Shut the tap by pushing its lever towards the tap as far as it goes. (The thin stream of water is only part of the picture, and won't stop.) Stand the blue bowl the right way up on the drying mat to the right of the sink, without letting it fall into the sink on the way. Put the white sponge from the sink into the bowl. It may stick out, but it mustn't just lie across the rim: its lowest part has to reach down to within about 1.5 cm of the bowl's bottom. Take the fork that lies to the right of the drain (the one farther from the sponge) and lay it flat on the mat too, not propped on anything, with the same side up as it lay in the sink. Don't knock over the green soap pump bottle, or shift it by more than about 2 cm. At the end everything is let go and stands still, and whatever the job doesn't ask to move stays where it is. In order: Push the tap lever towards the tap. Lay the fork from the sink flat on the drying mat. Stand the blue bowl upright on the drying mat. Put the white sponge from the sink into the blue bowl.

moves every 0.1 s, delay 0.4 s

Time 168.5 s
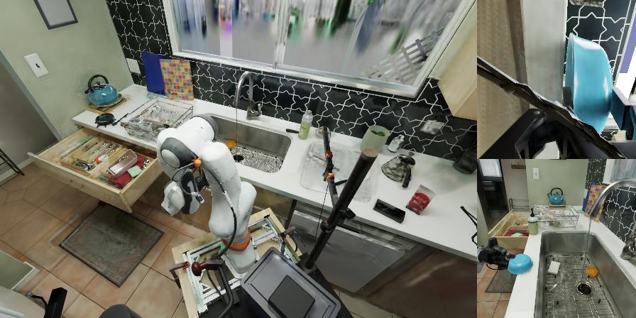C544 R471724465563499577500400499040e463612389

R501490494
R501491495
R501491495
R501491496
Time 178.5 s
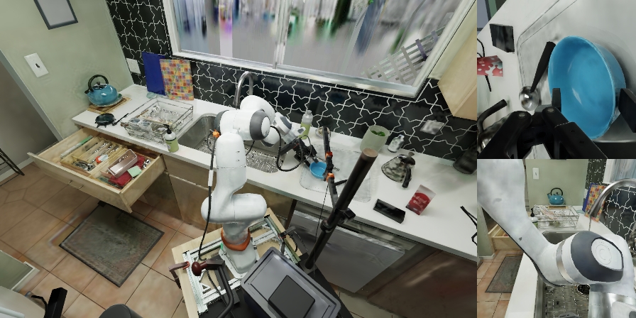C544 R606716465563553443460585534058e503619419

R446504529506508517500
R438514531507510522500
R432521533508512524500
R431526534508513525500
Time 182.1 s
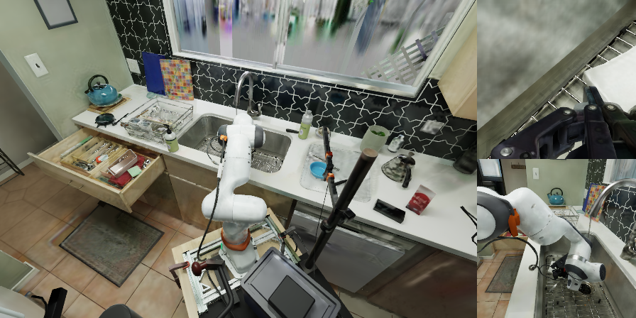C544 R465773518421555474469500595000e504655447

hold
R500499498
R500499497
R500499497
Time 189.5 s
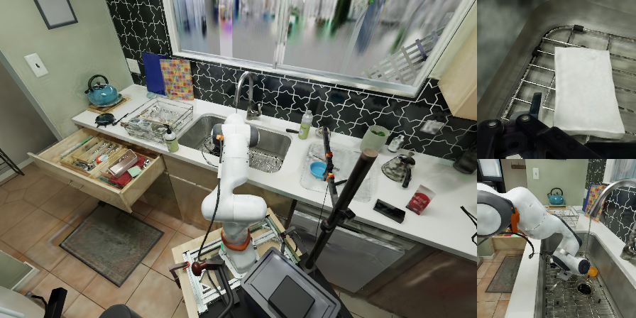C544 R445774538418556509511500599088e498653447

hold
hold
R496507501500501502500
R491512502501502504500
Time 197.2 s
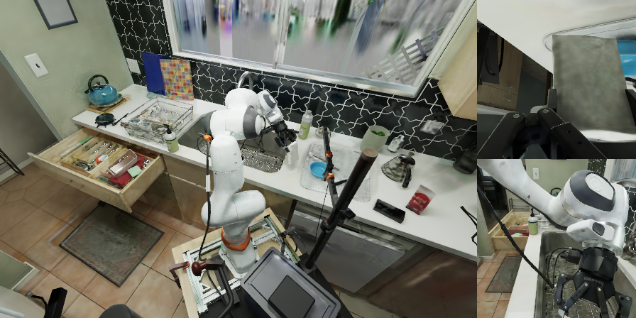C544 R582697471550556435577505563064e496616416

R554513508495497494490
R534509517496496497490
R519505523498495498490
R510502526498494500490
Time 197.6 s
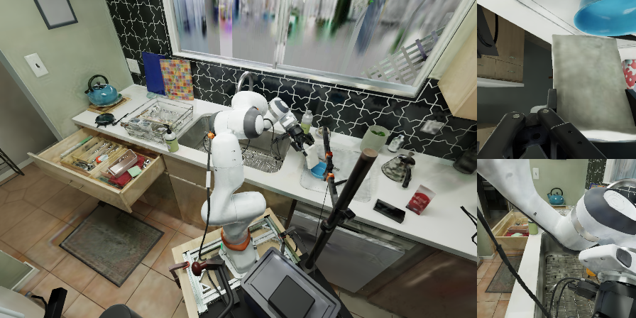C544 R604696460552545427581500559064e499620422

R507501526499494500490
R506502524499494501490
R506502522499494501490
R505503519498495501490
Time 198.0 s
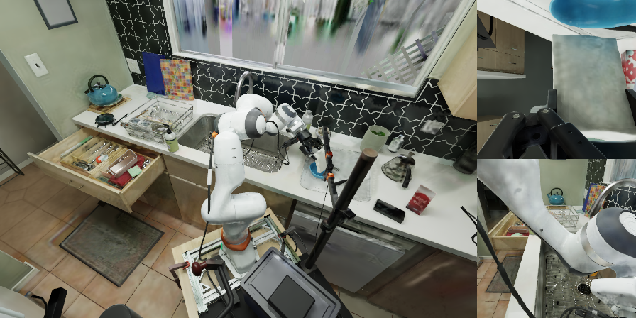C544 R611698459553541426582499557064e502624426

R503503513498496501490
R502502507
R502501502
R502500499
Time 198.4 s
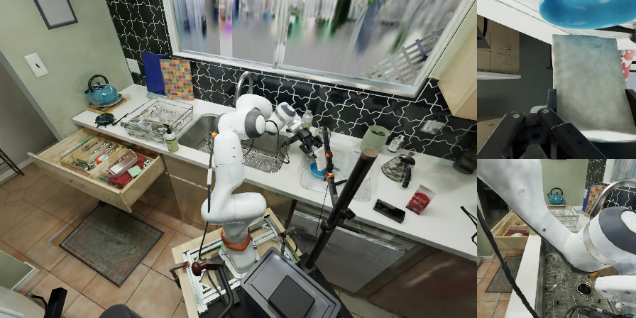C544 R612698463555541427580499560064e501625428

R502499498
R500499498
hold
R497500500
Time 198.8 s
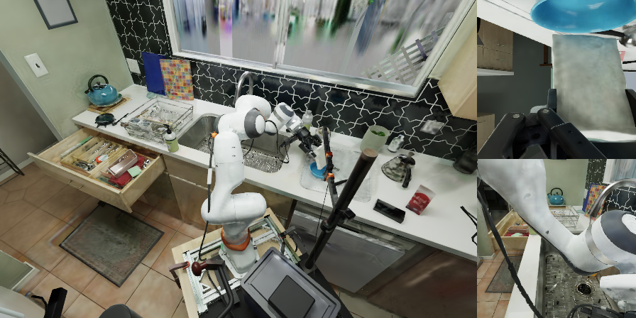C544 R612699465557540428578500562064e501627429

R497500500
R498500499
R498499498
R498499498
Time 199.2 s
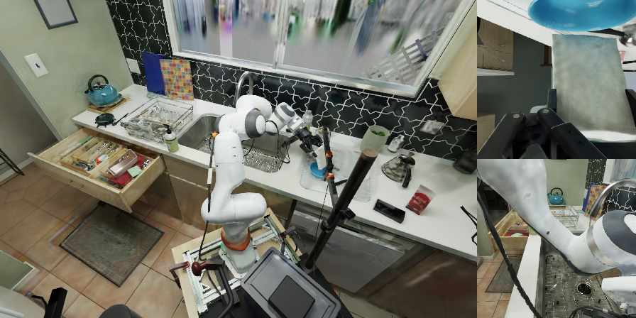C544 R613699465557540428579500562064e502627429

R498499498
R498500498
R498501498
R499502498
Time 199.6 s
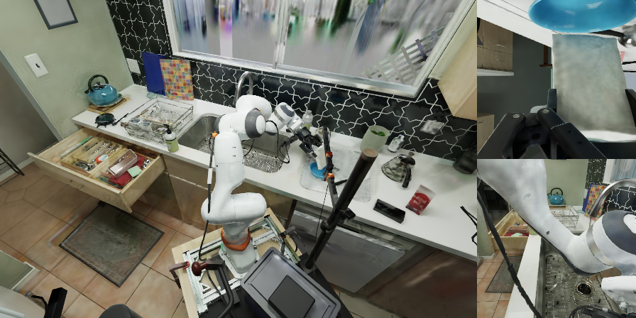C544 R613699465557540428578500562064e502627429

R499502498
R499501498
hold
hold
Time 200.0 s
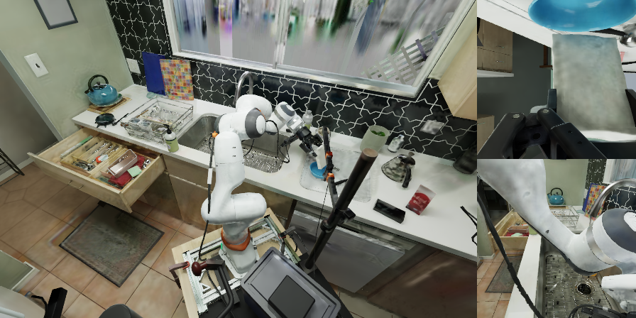C544 R613698465557541428578500562064e502626429

hold
hold
hold
hold
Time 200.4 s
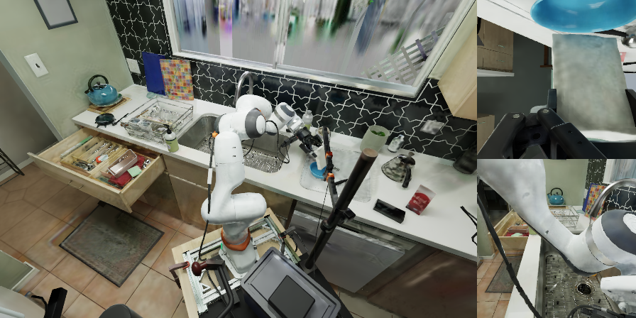C544 R612699464556541428578500562064e502626429

hold
R500507499
R501514497
R502520496
R503523496
R504518497
R505516499
R506515500
R507515500
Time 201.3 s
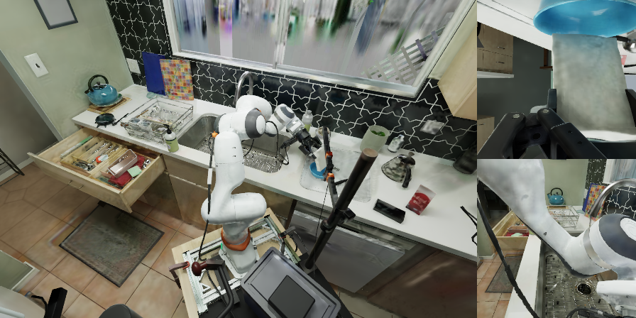C544 R612703463557541428578500562064e502626428

R507513500
R507513500
R507513501
R507514501
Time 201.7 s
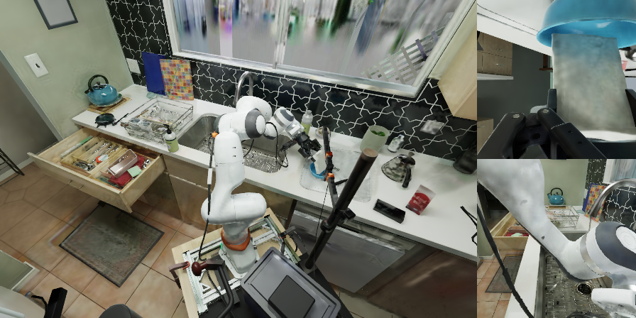C544 R612706462557541429578500563064e502627429

R507514500
R506512500
R506510501
R506508501
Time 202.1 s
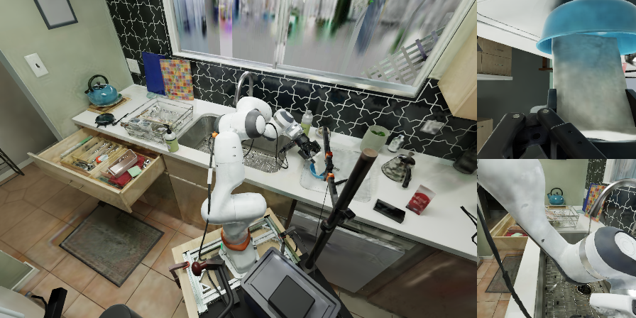C544 R612708462557541429578500563064e502627430

R506506501
R506506501501502500525
R506506501501502500525
R505505502500502500525
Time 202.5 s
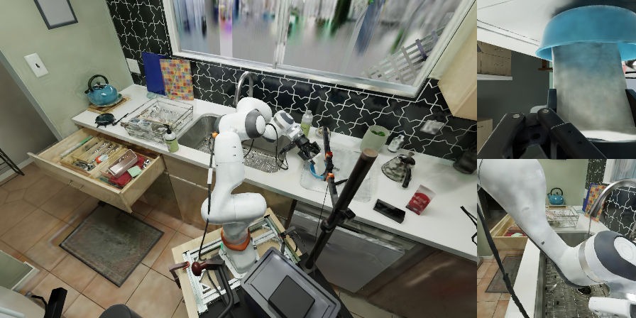C544 R612710462557540429578500563064e502628430

R503504503500502500518
R501502504500501500510
R500501504
R499499502
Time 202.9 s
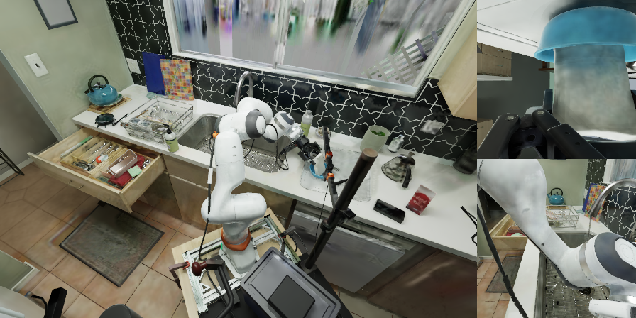C544 R613711461557541428578500562079e502628431

hold
R499498499
R499498498
R499498498
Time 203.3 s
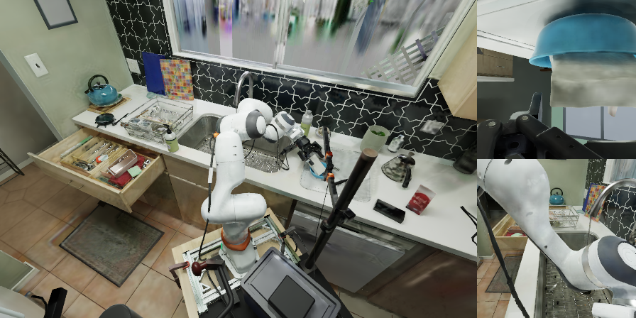C544 R614712463557541428579499562088e503630432

R499498498
R499498498
R499499499
hold
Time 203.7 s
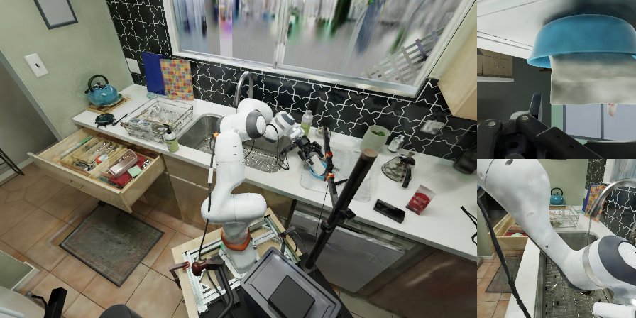C544 R614712463557541428579499562088e503630432

hold
R494493506
R488487514
R481480523
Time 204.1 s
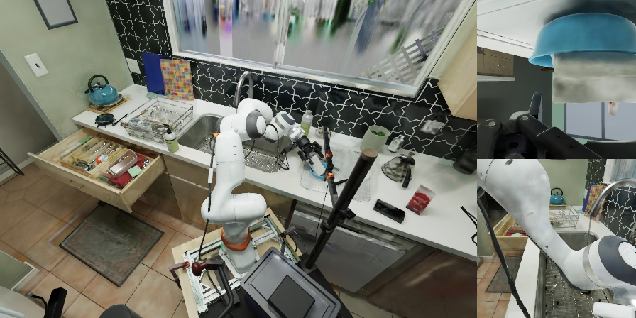C544 R614712462556540428579500561088e503630432

R476476529
R472472534
R470470537
R473472534
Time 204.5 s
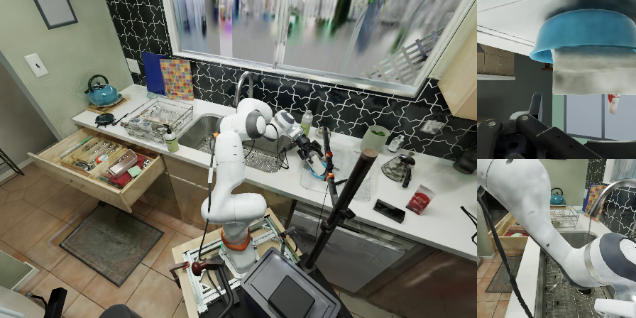C544 R611708466556540428579500561088e502630432

R477475531
R487485520
R495494512
R500500505
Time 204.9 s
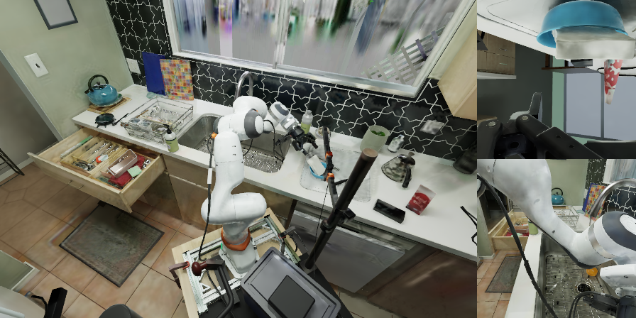C544 R603700475556541428579500561088e500630433

R502502503
R502502502
R502501502
R502500502
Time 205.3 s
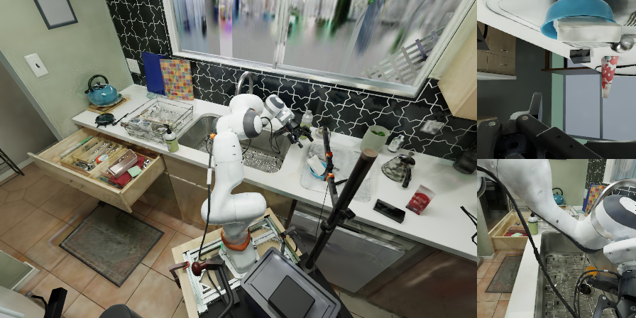C544 R599696479556542428579500562088e499631433

R502500501
R502499501
hold
hold
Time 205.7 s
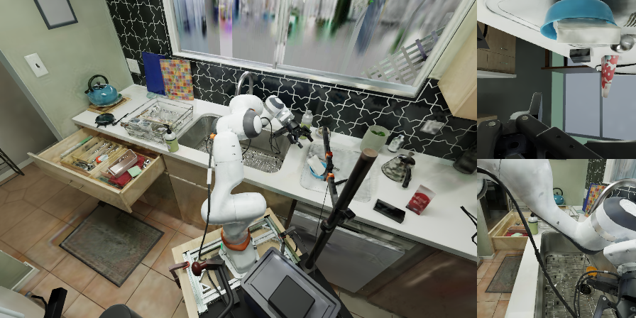C544 R599697480556541428579501562088e499632434

hold
hold
hold
hold
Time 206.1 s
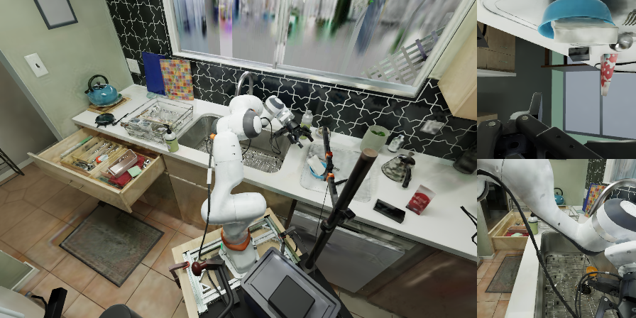C544 R600696480556540428579500562088e499632434

hold
hold
hold
hold
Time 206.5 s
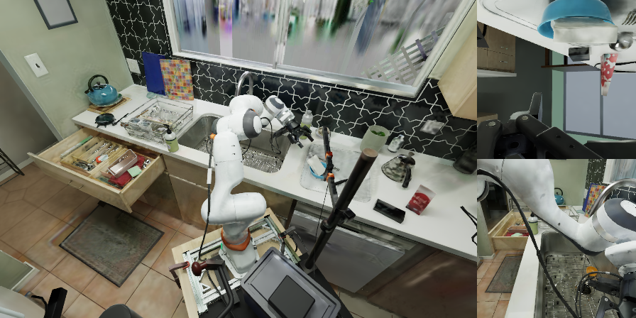C544 R600696480556541428579500561088e499633434

hold
hold
hold
hold
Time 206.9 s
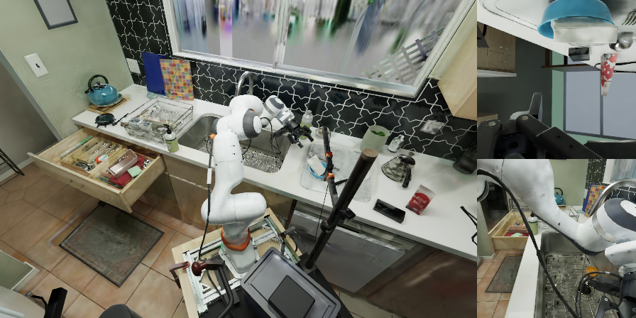C544 R600696480556541428579500562088e499633434

hold
hold
hold
hold
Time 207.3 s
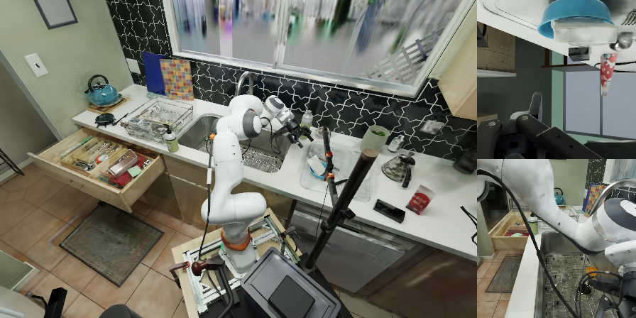C544 R600696480556541428579500562088e499633434

done
